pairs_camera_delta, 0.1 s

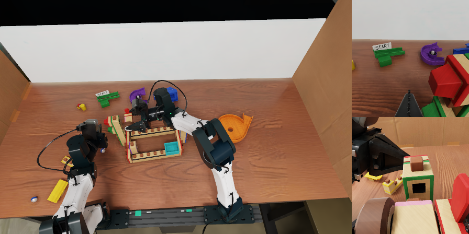R -200 17 905, -97 24 5, -17 -80 57, 71. L -321 43 902, 6 -67 74, 100 3 -5, 0. Camera 964, 0 -56 -83

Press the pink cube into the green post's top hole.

R: position x=-6 y=-7 z=-2 rotation rx=+1.4 ry=-0.2 rz=+0.7 grip=-41 | L: position x=+3 y=-16 z=-5 rotation rx=+1.6 ry=-1.0 rz=+0.8
